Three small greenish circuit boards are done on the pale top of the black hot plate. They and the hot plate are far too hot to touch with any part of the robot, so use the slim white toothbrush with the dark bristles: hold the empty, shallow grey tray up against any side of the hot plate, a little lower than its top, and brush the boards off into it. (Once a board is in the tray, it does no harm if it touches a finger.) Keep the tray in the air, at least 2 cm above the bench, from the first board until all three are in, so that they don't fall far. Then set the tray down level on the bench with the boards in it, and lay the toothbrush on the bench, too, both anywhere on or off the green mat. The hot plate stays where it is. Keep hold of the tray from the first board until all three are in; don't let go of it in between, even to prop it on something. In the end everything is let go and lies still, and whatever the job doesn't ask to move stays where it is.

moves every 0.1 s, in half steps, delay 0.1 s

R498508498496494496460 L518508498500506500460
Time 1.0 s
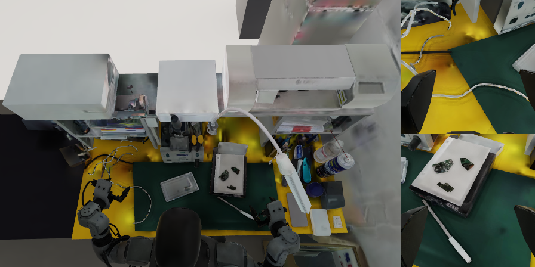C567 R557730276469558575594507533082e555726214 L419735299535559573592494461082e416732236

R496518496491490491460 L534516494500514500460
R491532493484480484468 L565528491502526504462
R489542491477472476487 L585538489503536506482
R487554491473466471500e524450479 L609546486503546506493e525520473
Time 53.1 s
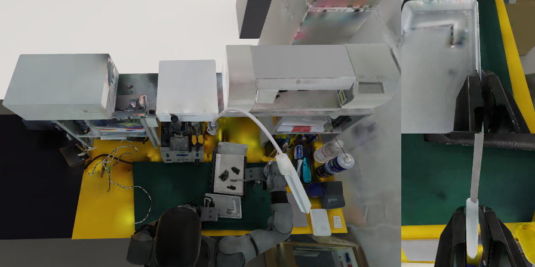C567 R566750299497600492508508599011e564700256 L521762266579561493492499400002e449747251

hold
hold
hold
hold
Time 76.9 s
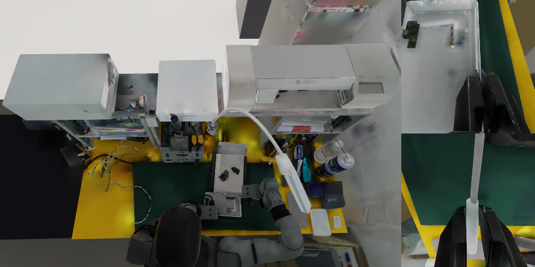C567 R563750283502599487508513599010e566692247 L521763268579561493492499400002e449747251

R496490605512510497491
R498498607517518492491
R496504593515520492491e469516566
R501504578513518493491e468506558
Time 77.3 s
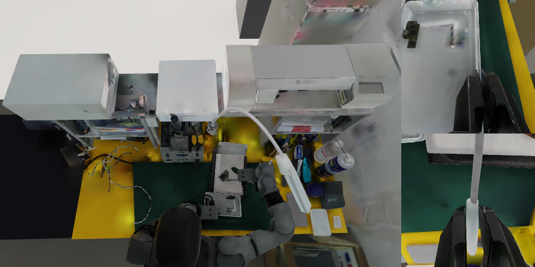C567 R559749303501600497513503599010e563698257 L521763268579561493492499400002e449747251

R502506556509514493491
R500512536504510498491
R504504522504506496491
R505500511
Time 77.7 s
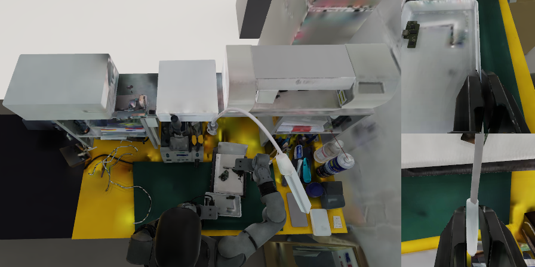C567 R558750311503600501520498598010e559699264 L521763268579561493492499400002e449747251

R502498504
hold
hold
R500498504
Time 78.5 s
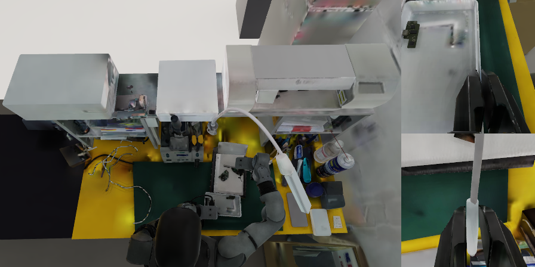C567 R559750311504600502520498598010e559699264 L521763268579561493492499400002e449747251

hold
hold
hold
hold
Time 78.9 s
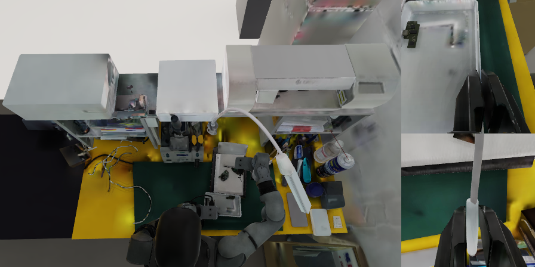C567 R559750311505600502520497598010e559699265 L521763268579561493492499400002e449747251

hold
hold
hold
hold
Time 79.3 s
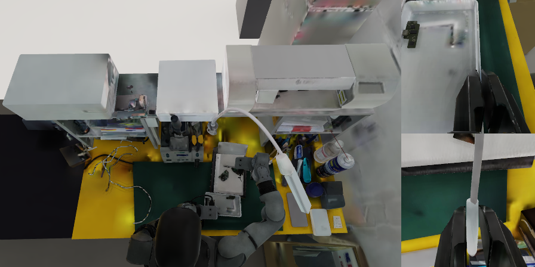C567 R559750311505600502520497598010e559699265 L521763268579561493492499400002e449747251

hold
hold
hold
hold
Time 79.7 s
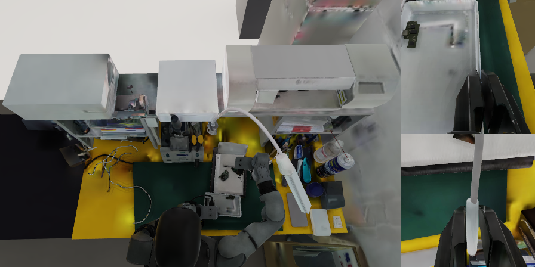C567 R559750311505600502520497598010e559699265 L521763268579561493492499400002e449747251

hold
hold
hold
hold
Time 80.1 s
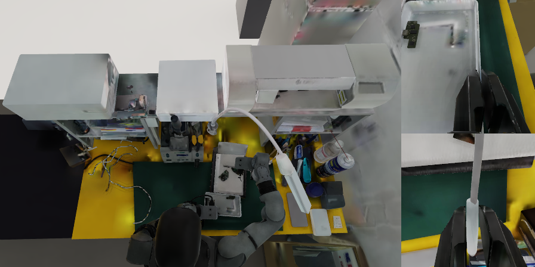C567 R559750311505600502520497598010e559699265 L521763268579561493492499400002e449747251

hold
hold
hold
hold
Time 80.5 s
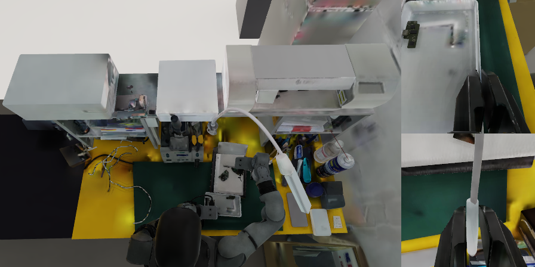C567 R559750311505600502520497598010e559699265 L521763268579561493492499400002e449747251

hold
hold
hold
hold
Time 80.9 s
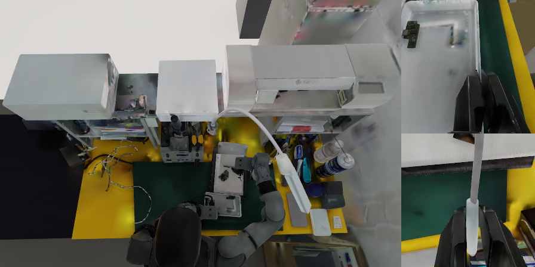C567 R559750311505600502520497598010e559699265 L521763268579561493492499400002e449747251

hold
hold
hold
hold
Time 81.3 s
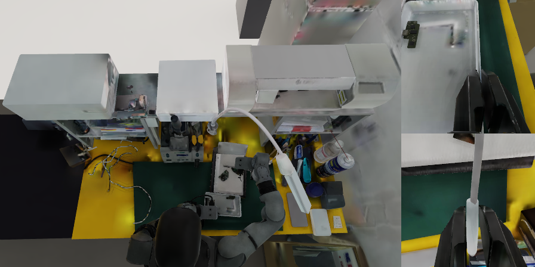C567 R559750311505600502520497598010e558699265 L521763268579561493492499400002e449747251

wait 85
R500512500
R502524500500500496491
R502530498497500494491
R504528498497502492491
R503516490497502494491
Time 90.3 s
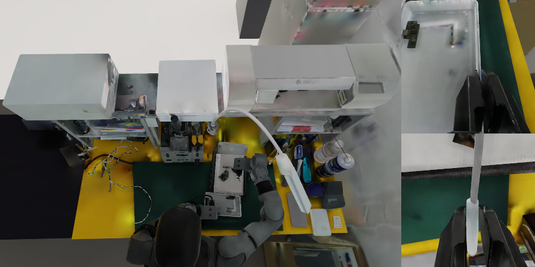C567 R558754311506600501519498598010e558700265 L521763268579561493492499400002e449747251

R502508484
R499504470496500496491e512482485
R494504460494500499491e514478482
R489506451492502501491
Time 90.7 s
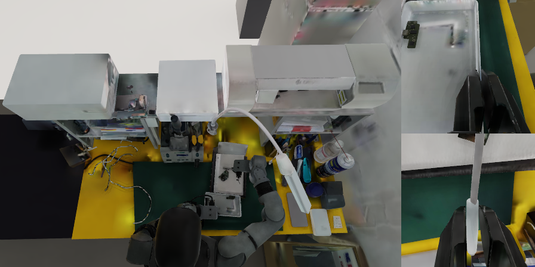C567 R558754308509600501520497598010e559699263 L521763268579561493492499400002e449747251

R485508451492502501491
R485506451492500501491
R487506451492500501491
R487506451494500501491
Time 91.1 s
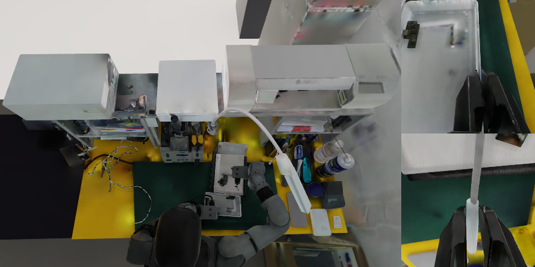C567 R556754300509600497521501598010e562697260 L521763268579561493492499400002e449747251

R485504453494500501491
R485504453494502501491
R487502455494502501491
R487502453494502501491
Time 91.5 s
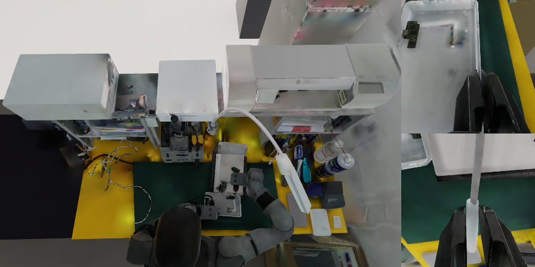C567 R554754293510599494521503598010e564695256 L521763268579561493492499400002e449747251

R487502453494500501491
R487502453494500501491
R487502453494500501491
R487502453494502501491
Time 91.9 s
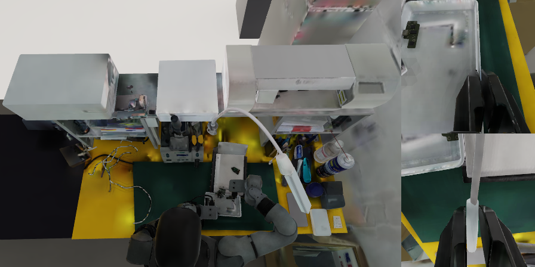C567 R552754285510599492521506598010e565693253 L521763268579561493492499400002e449747251

R489502453494502501491
R489496457494502501491
R490490461494502501491
R496478498
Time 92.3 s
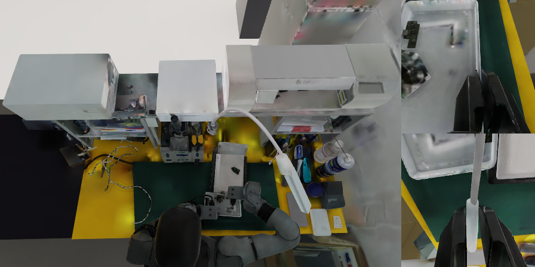C567 R550753279509599490522508597010e565692251 L521763268579561493492499400002e449747251

R504468532
R529476563502504500491
R550492571504508496491
R562502574508510495491
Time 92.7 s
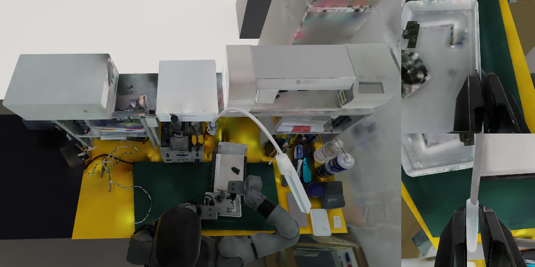C567 R553749287508599491523507597010e564691253 L521763268579561493492499400002e449747251

R566504573510510495491e489504527
R568506567510510495491e487504528
R561508564508510495491
R556512552506510495491
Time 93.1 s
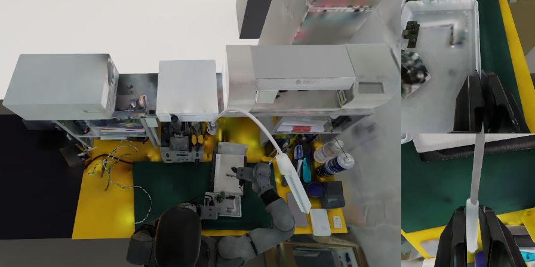C567 R562749301510599496528501596010e562693258 L521763268579561493492499400002e449747251

R556504552508510495491
R549500539508508495491
R538500530506508495491
R524500513502504498491
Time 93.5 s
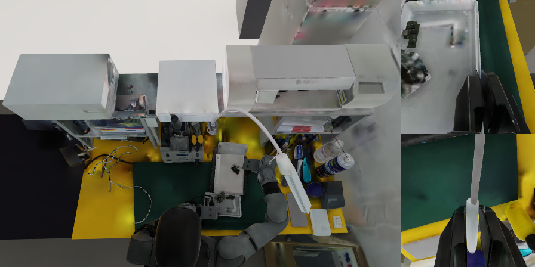C567 R569750308512599500532496595010e560696263 L521763268579561493492499400002e449747251

R515500506
R510500499
R504500498
hold
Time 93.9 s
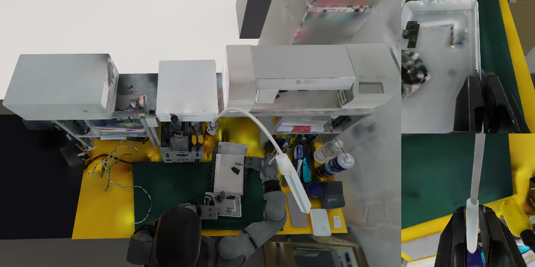C567 R571750310512599501533496594010e559696264 L521763268579561493492499400002e449747251

hold
R506500497
R506500497
R506500497
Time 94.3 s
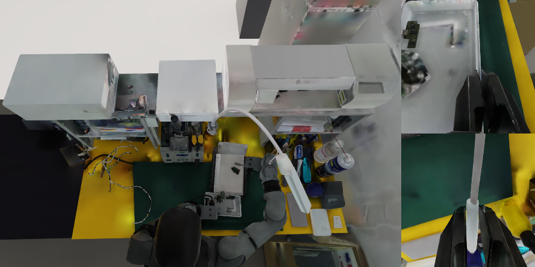C567 R570750310512599501532496594010e559696264 L521763268579561493492499400002e449747251

R504500498
R504500498
R504500498
R504500498
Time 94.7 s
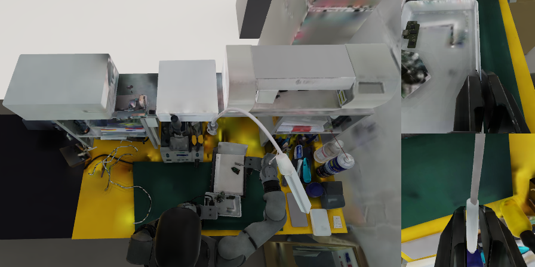C567 R570750310512599501532496594010e559696264 L521763268579561493492499400002e449747251

R504500498
R504500500
hold
hold
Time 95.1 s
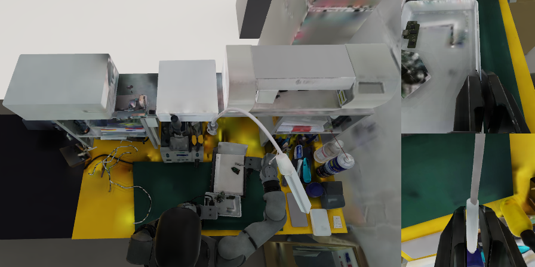C567 R571750309512599500533496594010e559696264 L521763268579561493492499400002e449747251

hold
hold
hold
hold
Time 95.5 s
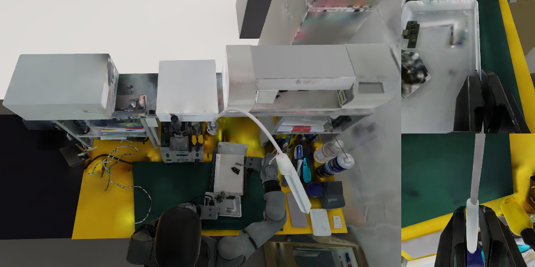C567 R571750309512599500533496594010e559696264 L521763268579561493492499400002e449747251

hold
hold
hold
hold
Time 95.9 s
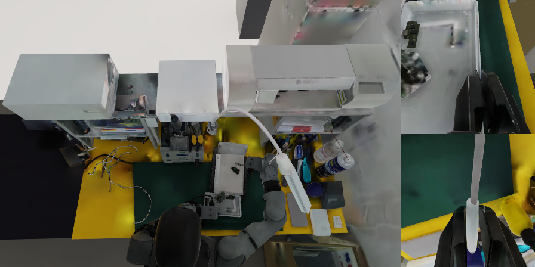C567 R571750309512599500533496594010e559696264 L521763268579561493492499400002e449747251

hold
hold
hold
hold
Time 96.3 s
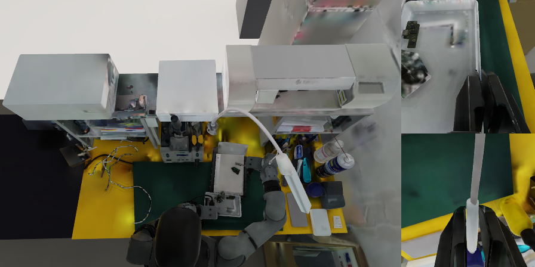C567 R571750309512599500533496594010e559696264 L521763268579561493492499400002e449747251

hold
hold
hold
hold
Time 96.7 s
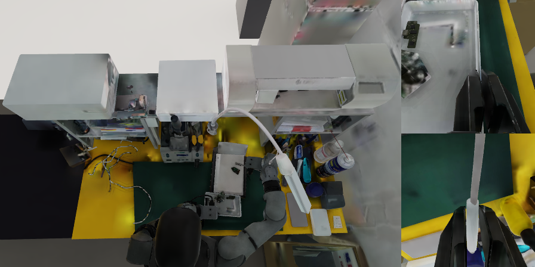C567 R571750309512599500533496594010e559696264 L521763268579561493492499400002e449747251

hold
hold
hold
hold
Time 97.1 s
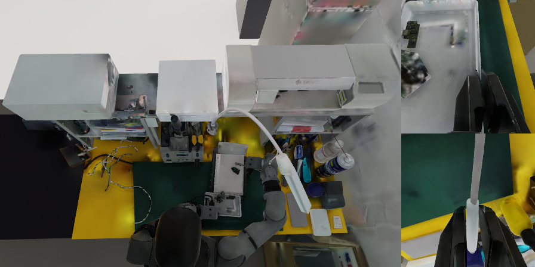C567 R571750309512599500533496594010e559696264 L521763268579561493492499400002e449747251

hold
hold
hold
hold
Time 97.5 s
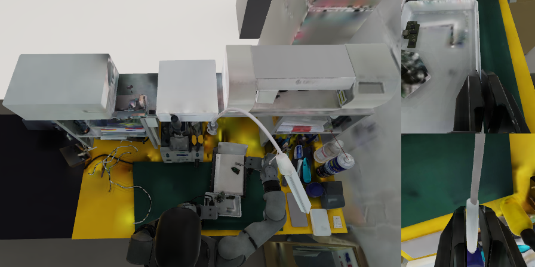C567 R571750309512599500533496594010e559696264 L521763268579561493492499400002e449747251

hold
hold
hold
hold
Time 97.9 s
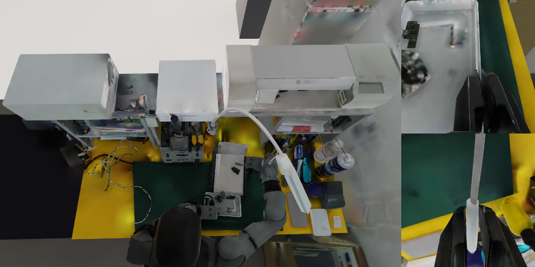C567 R571750309512599500533496594010e559696264 L521763268579561493492499400002e449747251

hold
hold
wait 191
R499506508502492502491
R496514519503482506491
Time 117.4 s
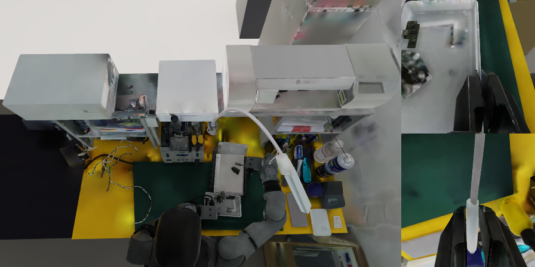C567 R571750310512599500532496595010e558697265 L521763268579561493492499400002e449747251

R498524522502480504491
R502532520502484500491
R507526505499492494491
R508520495499498492491
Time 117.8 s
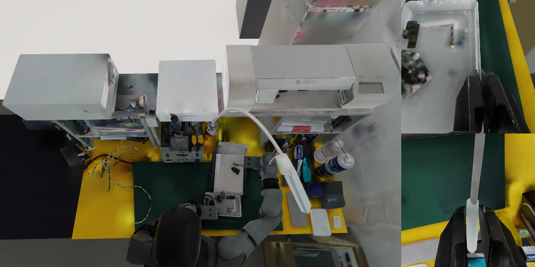C567 R569755313510599502521495598010e557699267 L521763268579561493492499400002e449747251

R504510483497500492491
R499506474495500494491
R494504462494500497491
R491504457494500499491
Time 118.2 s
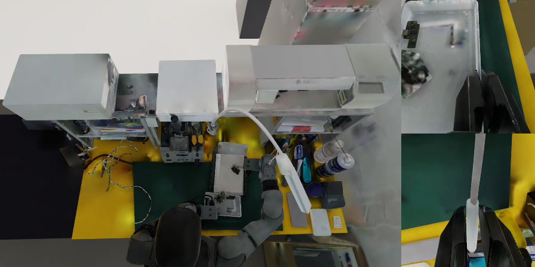C567 R570755310513599501522496598010e558698265 L521763268579561493492499400002e449747251

R487506455494500501491
R485506455494500501491
R485504455494500501491
R485504455494500501491
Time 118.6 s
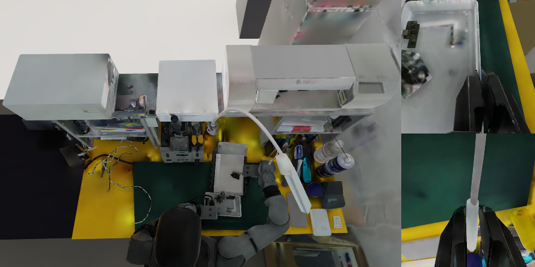C567 R569756302514599498522499598010e562696259 L521763268579561493492499400002e449747251

R485504455494500501491
R485502455494500501491
R485502453494502501491
R487502453494502501491
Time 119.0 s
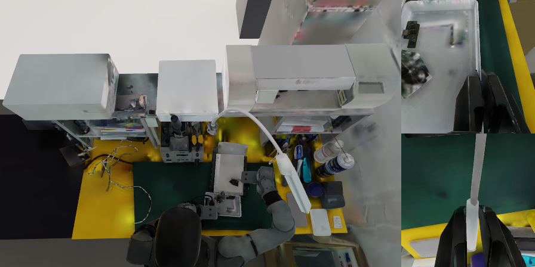C567 R567755295514599495522502598010e564694255 L521763268579561493492499400002e449747251

R487504453494502501491
R487504453494500501491
R487504453494500501491
R487504453494500501491
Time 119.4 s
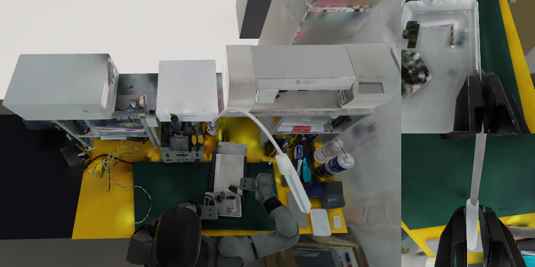C567 R565755287514599492523504597010e565691251 L521763268579561493492499400002e449747251

R487504453494502501491
R489504451492502501491
R489504451492502501491
R489504451492500501491
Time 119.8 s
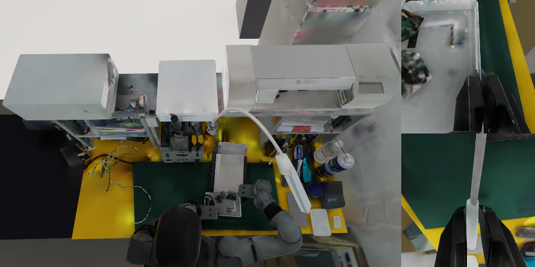C567 R563755280514598490523507597010e566689247 L521763268579561493492499400002e449747251

R490488467
R494472483
R495470527496496502491
R493476561496492502491
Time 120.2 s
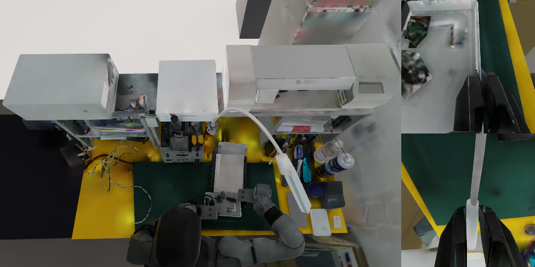C567 R561751278513598487522510597010e566688247 L521763268579561493492499400002e449747251

R490490576498484500491
R490496570498480498491
R489502549498482496491
R494502535500486496491
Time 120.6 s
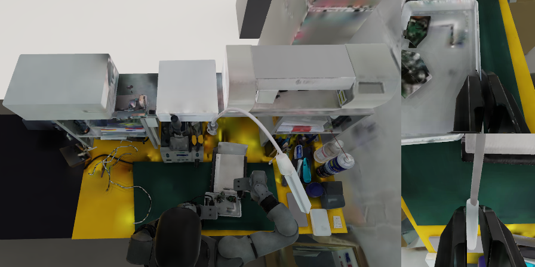C567 R557750291513598488509511599010e564691254 L521763268579561493492499400002e449747251

R500502516500494496491
R503500506
hold
hold
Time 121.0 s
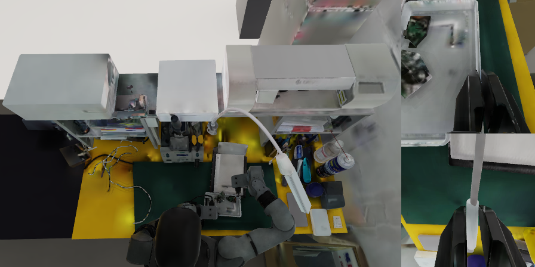C567 R557751293514598488507511599010e563693257 L521763268579561493492499400002e449747251

hold
hold
hold
hold
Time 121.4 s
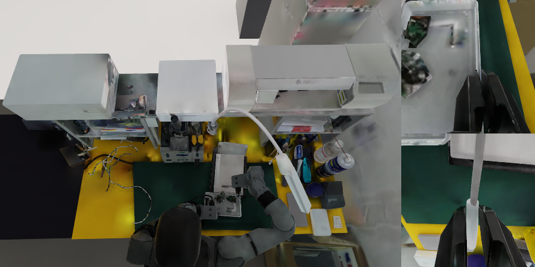C567 R557751293515598488507511599010e563693257 L521763268579561493492499400002e449747251

hold
hold
hold
hold
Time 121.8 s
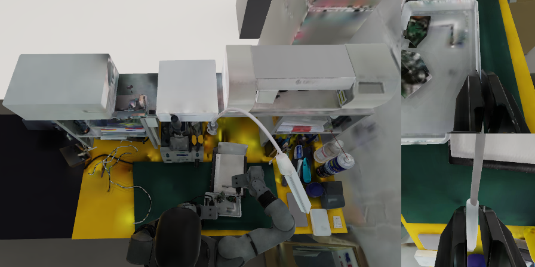C567 R557751293515598488507511599010e563693257 L521763268579561493492499400002e449747251

hold
hold
hold
hold
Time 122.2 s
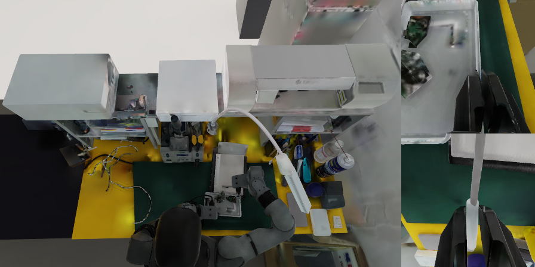C567 R557751293515598488507511599010e563693257 L521763268579561493492499400002e449747251

hold
hold
hold
hold
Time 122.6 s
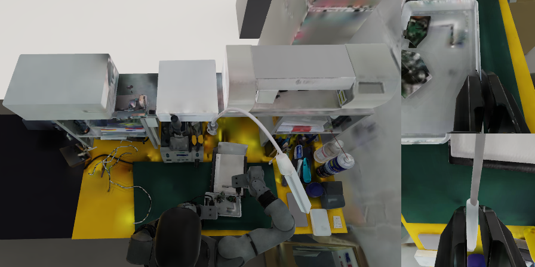C567 R557751293515598488507511599010e563693257 L521763268579561493492499400002e449747251

hold
hold
hold
hold
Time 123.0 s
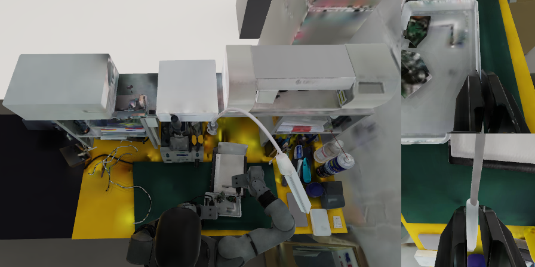C567 R557751293515598488507511599010e563693257 L521763268579561493492499400002e449747251

hold
hold
hold
hold
